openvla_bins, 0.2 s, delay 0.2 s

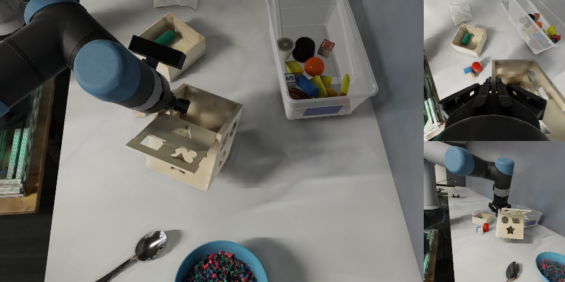R -87 -79 797, 18 5 98, 91 36 -19, 10. Camera 841, -1 -45 -89

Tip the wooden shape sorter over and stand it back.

135 128 131 141 137 131 0
